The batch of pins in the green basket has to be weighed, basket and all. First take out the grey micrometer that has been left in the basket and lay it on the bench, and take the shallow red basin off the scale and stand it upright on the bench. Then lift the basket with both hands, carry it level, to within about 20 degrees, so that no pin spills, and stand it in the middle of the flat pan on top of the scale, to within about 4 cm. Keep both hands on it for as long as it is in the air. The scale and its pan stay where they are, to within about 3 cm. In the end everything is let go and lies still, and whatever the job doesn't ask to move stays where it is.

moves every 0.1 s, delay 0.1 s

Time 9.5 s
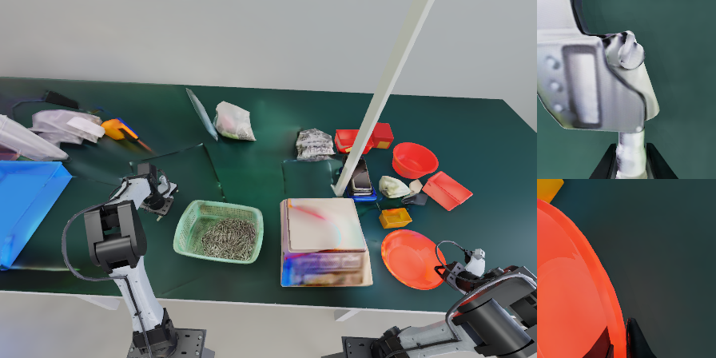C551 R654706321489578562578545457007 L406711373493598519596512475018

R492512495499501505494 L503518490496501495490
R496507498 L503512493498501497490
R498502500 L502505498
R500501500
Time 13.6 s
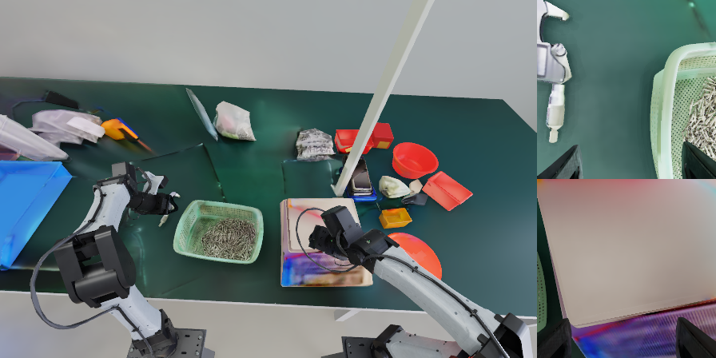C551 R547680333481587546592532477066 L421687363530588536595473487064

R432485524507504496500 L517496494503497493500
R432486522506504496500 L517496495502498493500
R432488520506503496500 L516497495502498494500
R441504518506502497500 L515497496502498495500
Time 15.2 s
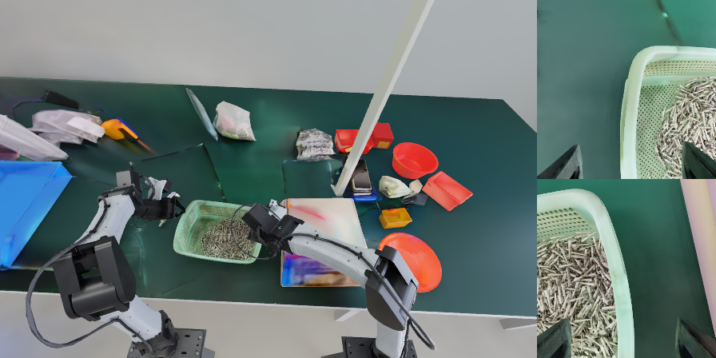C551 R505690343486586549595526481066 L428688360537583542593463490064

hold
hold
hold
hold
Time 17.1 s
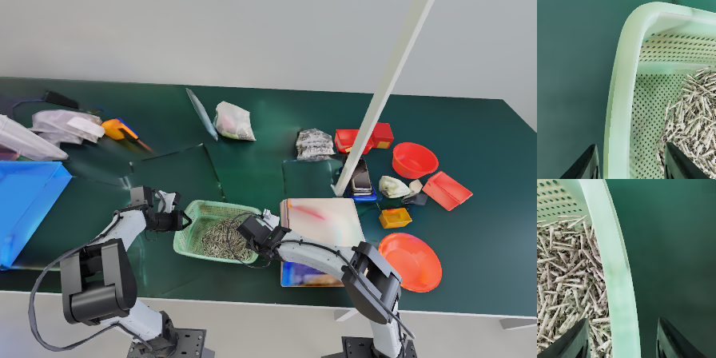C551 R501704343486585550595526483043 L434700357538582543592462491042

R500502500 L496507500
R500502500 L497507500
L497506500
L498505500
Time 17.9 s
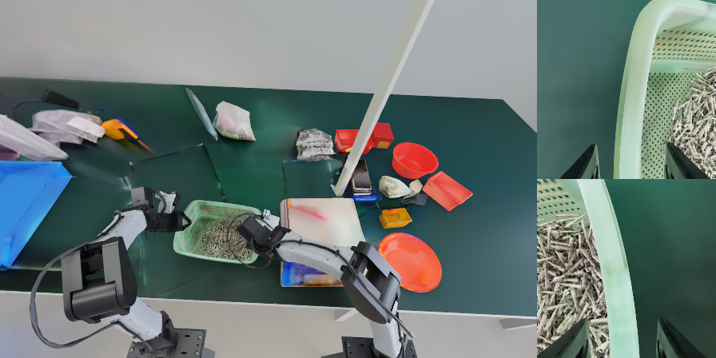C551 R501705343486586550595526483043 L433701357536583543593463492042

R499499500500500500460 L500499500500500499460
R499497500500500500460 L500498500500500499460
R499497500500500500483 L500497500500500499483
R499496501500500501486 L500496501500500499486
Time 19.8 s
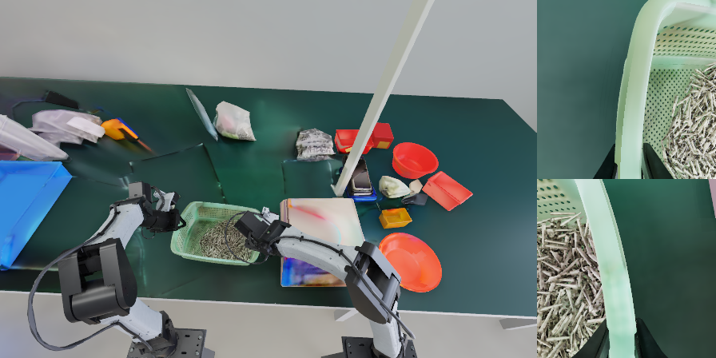C551 R501700341488589544596522483015 L432696353536587535593463496015

R499474507506501503490 L502475511509501499490
R499484502502501502490 L502488506504500498490
R498493499 L501498502
R497497499
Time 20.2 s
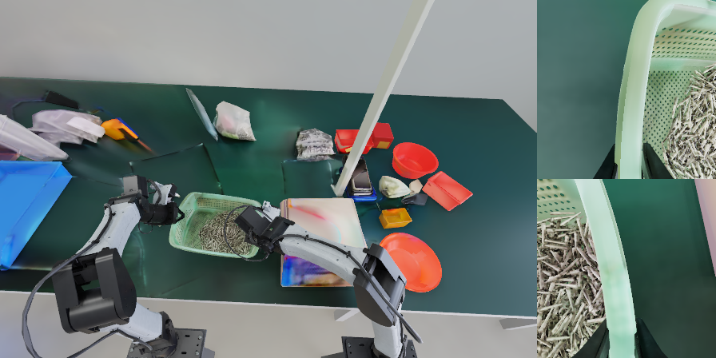C551 R502693343488586550596523483015 L433688356536583542593464492015

R497498499 L500502501
R497498499 L500502501
R497498499 L500502501
R497498499 L500502501
R497498499 L501502501
R497498499 L501502501
R497499499 L501502501
R497499499
R498499500
R498499500
R498499500
R498498500
R498499500
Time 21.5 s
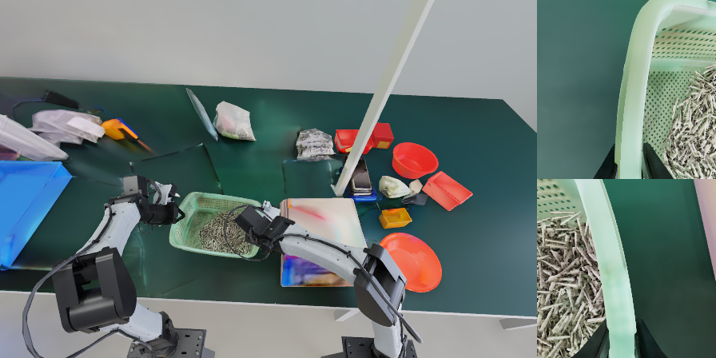C551 R502693343488586549596523483015 L433688357536583542593464491015

R498498500
R498498500
R498498500
R503488500 L504491499
R508478501501499501490 L509481499
R516461502 L516463499
R522448504501497501490 L522449498500497500490
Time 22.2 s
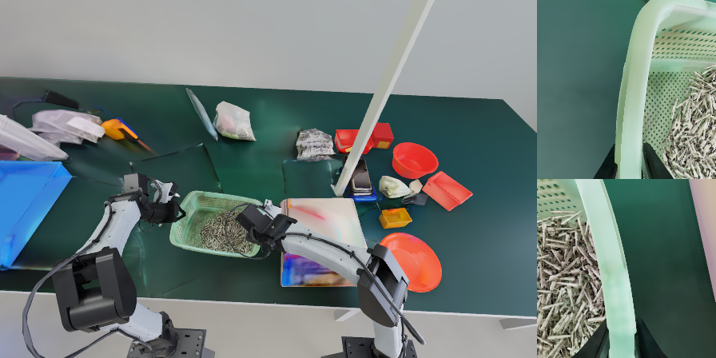C551 R503690343488587548595524482015 L435685357538583541592463491015

R528438506502496501490 L527438497501495501490
R531434508504495501490 L529432497503494502490
R542445508504495501490 L540443496502494502490
R551459508503495501490 L549458495501493502490
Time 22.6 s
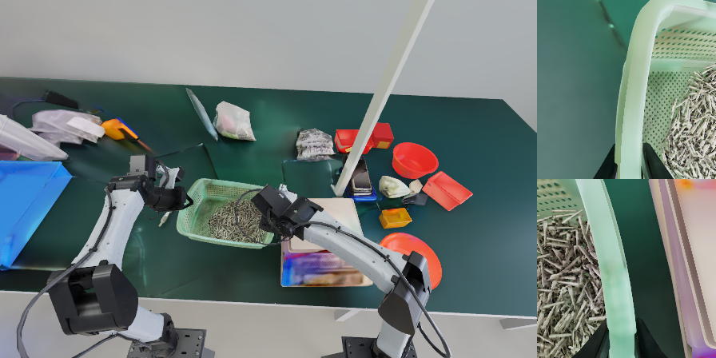C551 R514670344487587548595524482015 L446667358539582542592462490015

R560480506501494500490 L558480493498493502490
R563497504499494500490 L561495491497492503490
R564507504499494500490 L561504491496492504490
R563510506499493500490 L560506493497492504490
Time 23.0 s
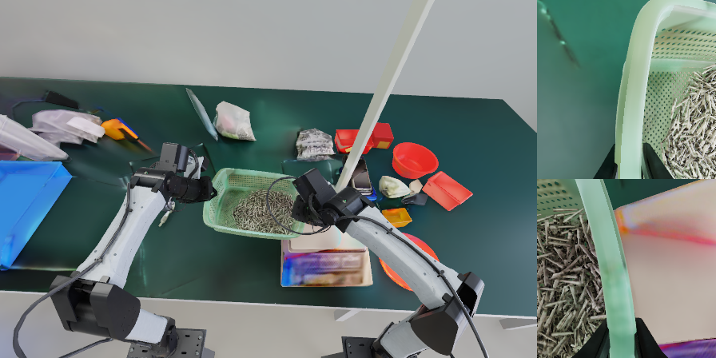C551 R537660346486586549596525484015 L468657359539580545591461491015

R562511507499494500490 L561507497497492505490
R563512507499493500490 L562510499497493504490
R562514507499493500490 L562511499497493505490
R561515508499492500490 L562511499498492505490
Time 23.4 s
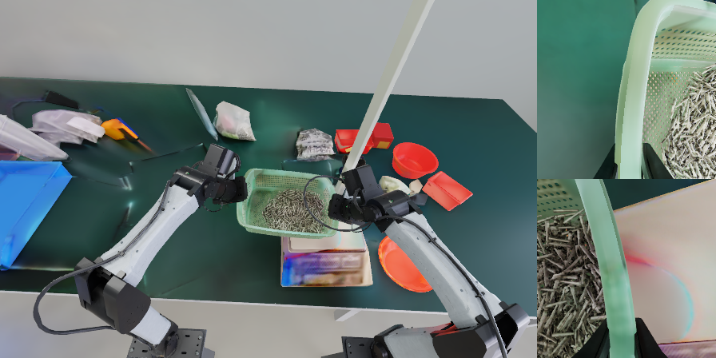C551 R561659347485586549596525486015 L492656359538581545592460493015

R560521508499492501490 L560516499499492505490
R559527507498492501490 L558522498499492506490
R551539506497492502490 L551534498499492506490
R544547506498492502490 L545542499500492506490
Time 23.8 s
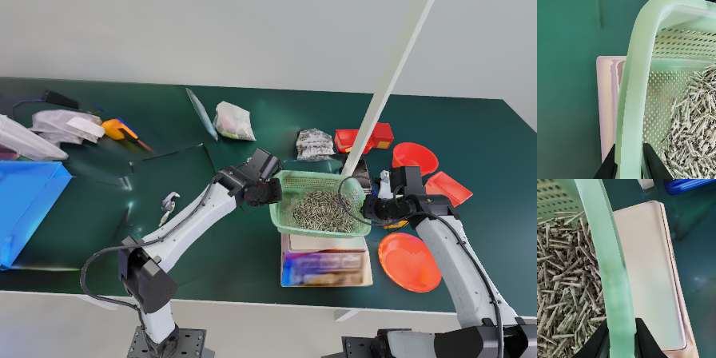C551 R585662349485586550596525487015 L516659359538581545591459496015

R523553505497492503490 L523547499500493507490
R505556503496493504490 L505548499500493508490
R492553502495493505490 L492545498500494508490
R488551497493493506490 L488543496500495509490
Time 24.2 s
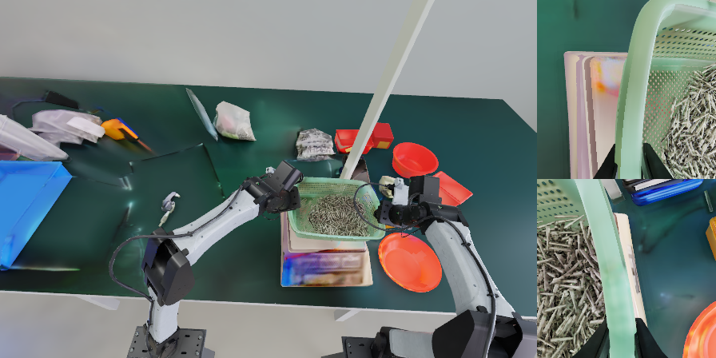C551 R597671352487584553597522489015 L528669360538580545591458498015

R487547496493494506490 L488539495500495509490
R487543496493494506490 L488534496500496509490
R487541496493494506490 L488532496501496508490
R487542495493494506490 L487534496501496509490
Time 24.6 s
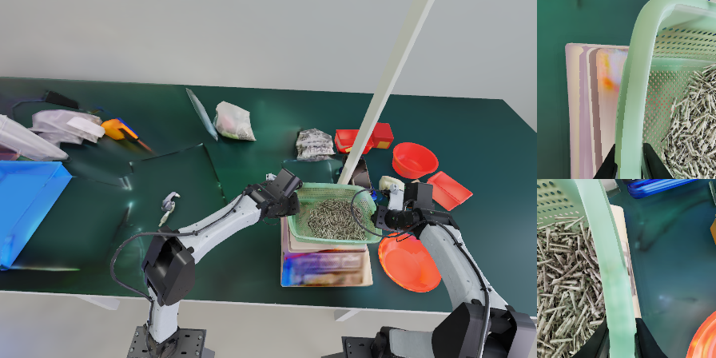C551 R598677352487584553597522490015 L528676360538581545591458499015

R486542493492494507540 L487535496500497510540
R486541491491494507540 L486536496499497511540
R487540490489495505539 L483537495499498513539
R493544485486497502513 L481538494499500515513
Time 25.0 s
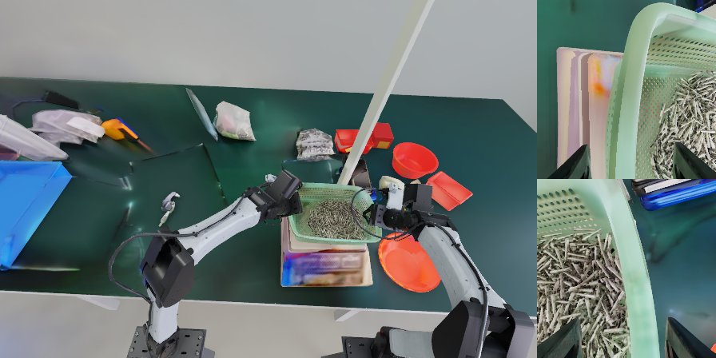C551 R595677355481580557596527494057 L529675361541578548588453502056

R498537485486498501506 L479530494499501515506
R501530485486499500500 L477521494499501515500
R506512486487499500500 L472504494499501515500
R511494490489499499500 L469484497501501514500
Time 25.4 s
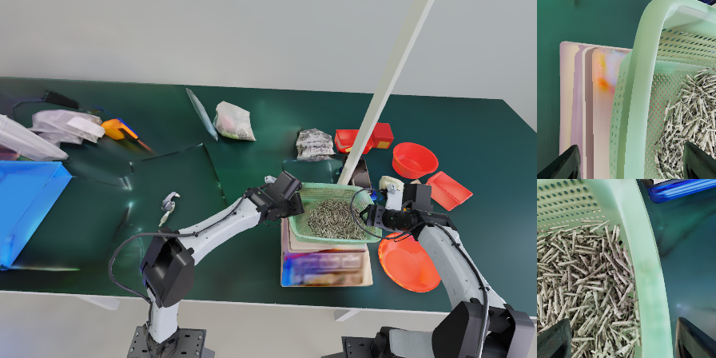C551 R594676353479581555596529495066 L528677359539580546589454504066

R514482493491499499500 L470463501504501511500
R517479494491499498500 L469452504506501510500
R516491495491498498500 L469459505507502510500
R514504498490498498500 L472468505507502509500
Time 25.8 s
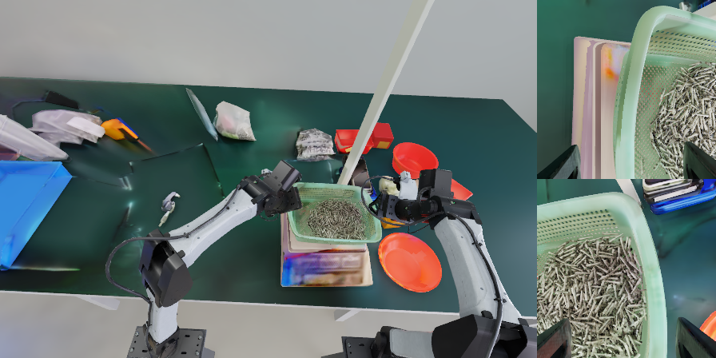C551 R596658351479580556596529494066 L525665358537582543590457506066

R511525498488498499500 L475487502506502511500
R509536499486498500500 L478500502505502512500
R509543499485499500500 L479506501504502512500
R509543500486499500500 L479506501504502512500
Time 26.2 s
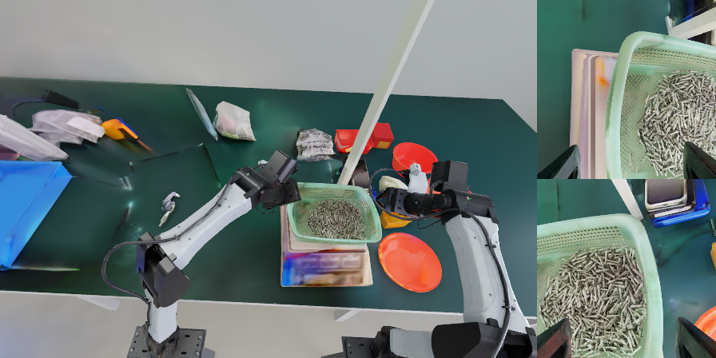C551 R597651351479579557596529496066 L524658358539581545589455505066

R509543500486499499500 L479506501504502512500
R509543500486499499500 L479506502504502512500
R507539499487499500500 L482504503505502511500
R505531497490500500500 L484504503504501509500
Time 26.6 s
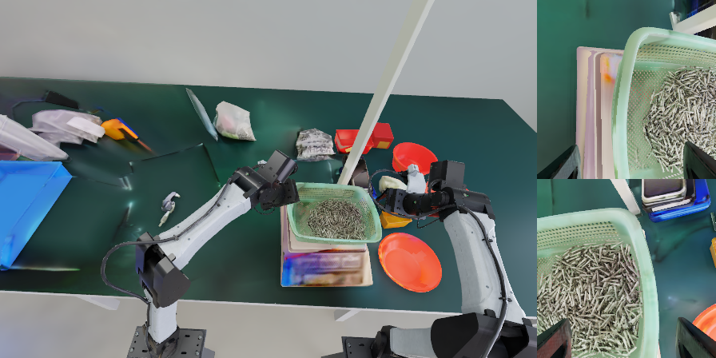C551 R598655352478582553596528495066 L522658358537582544590457503066

R503520497493500499500 L488506503503500507500
R502510498497500499500 L492508502501500506500
R501505499 L496508501500500504500
R500503499 L499506500
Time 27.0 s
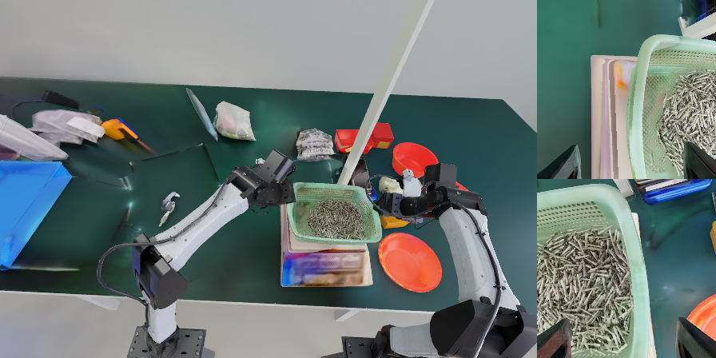C551 R599661351479585548596528494066 L519658358533582547593463500066

L500506500
L501504500
L502502500
L502502500
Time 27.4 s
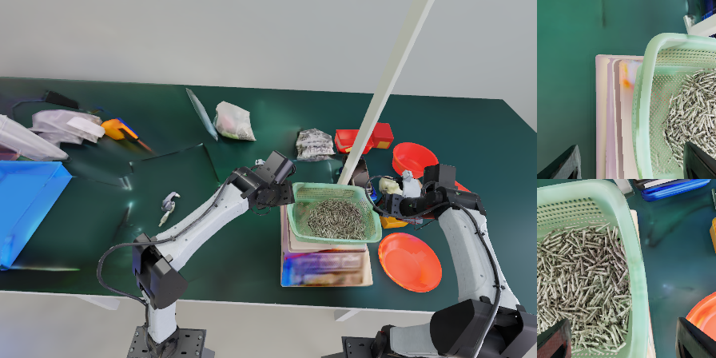C551 R599662351479586547596527494066 L518659358531583547593465500066

L502502500
L502502500
L502502500
L502501500
L502501500
L502501500
L502501500
L502501500
L501502500
hold
L501502500
L501502499
L501502499
hold
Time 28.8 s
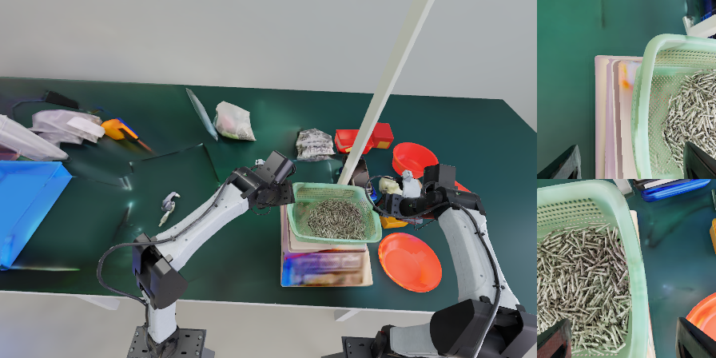C551 R599662351479586547596527494066 L518659358531583547593464501066

hold
hold
hold
hold
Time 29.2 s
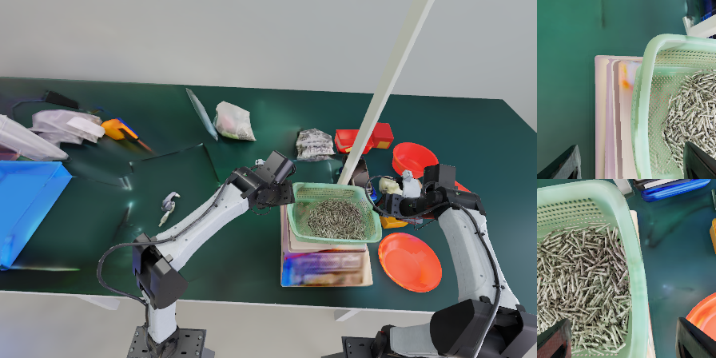C551 R599662351479586547596527494066 L518659358531583547593464501066

done
